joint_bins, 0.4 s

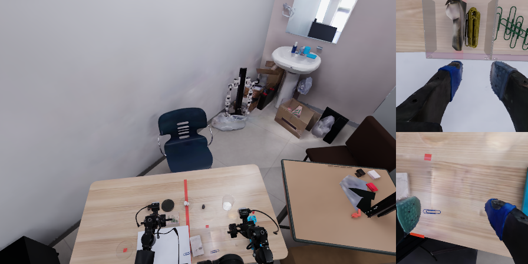R joints -30 45 25 112 65 6 -64, 229 -247 187, 45 29 -84, 13 -96 -26, 60. L joints -14 -12 9 87 -13 10 79, 320 159 104, 31 -1 -95, 2 -100 2, 26. Camera -83 -59 1281, 67 -4 -74, -9 -100 -3

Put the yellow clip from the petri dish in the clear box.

128 128 128 128 128 128 128 162 221 110 116 219 127 139 68 162
